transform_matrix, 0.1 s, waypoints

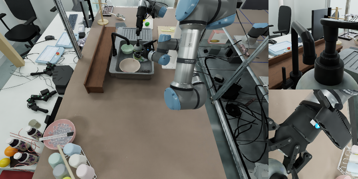R 381 203 428, 18 74 -64, 15 63 76, 40. L 379 203 274, 60 -72 -35, -77 -64 0, 66. Camera 378 1117 1003, 2 -58 -81, -100 -4 1
right matrix: -0.971 0.153 0.184 0.381 0.239 0.626 0.742 0.203 -0.001 0.765 -0.645 0.428; gripper: 0.040
left matrix: 0.222 -0.769 0.599 0.379 -0.267 -0.639 -0.721 0.203 0.938 0.001 -0.347 0.274; gripper: 0.066

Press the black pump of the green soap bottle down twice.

right matrix: -0.971 0.153 0.185 0.448 0.240 0.626 0.742 0.106 -0.003 0.765 -0.645 0.423
left matrix: 0.223 -0.769 0.599 0.379 -0.264 -0.639 -0.723 0.202 0.939 0.003 -0.345 0.275; gripper: 0.027
